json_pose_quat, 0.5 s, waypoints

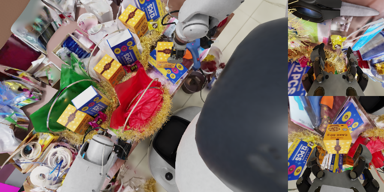R 305 -262 160, 10 7 -99, -56 83 0, 111. L 337 233 49, 17 5 -98, -25 97 1, 66. Camera 219 69 975, 9 -12 -99, -82 -58 0
{"right": {"position": [0.305, -0.262, 0.160], "rotation": [0.059, -0.295, 0.954, 0.020], "gripper": 0.111}, "left": {"position": [0.337, 0.233, 0.049], "rotation": [0.089, -0.126, 0.988, 0.014], "gripper": 0.066}}

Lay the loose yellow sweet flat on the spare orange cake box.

{"right": {"position": [0.301, -0.261, 0.146], "rotation": [0.057, -0.300, 0.952, 0.021], "gripper": 0.110}, "left": {"position": [0.335, 0.241, 0.038], "rotation": [0.087, -0.094, 0.992, 0.008]}}
